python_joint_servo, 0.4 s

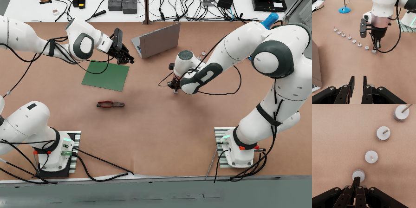R joints 19 17 23 -142 -17 158 58, 337 -192 40, 1 0 -100, -1 -100 0, 3. L joints 49 31 -88 -137 -16 164 71, 419 83 248, -1 -71 -71, -100 1 1, 22. Camera -222 -25 1076, 40 -3 -91, -3 -100 2
right.servo_j([0.339, 0.299, 0.401, -2.485, -0.298, 2.765, 1.014])
right.gripper.move(0.003)
left.servo_j([0.855, 0.545, -1.539, -2.396, -0.272, 2.856, 1.235])
left.gripper.move(0.022)

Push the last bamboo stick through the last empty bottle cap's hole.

right.servo_j([0.341, 0.309, 0.399, -2.480, -0.300, 2.763, 1.015])
right.gripper.move(0.032)
left.gripper.move(0.021)
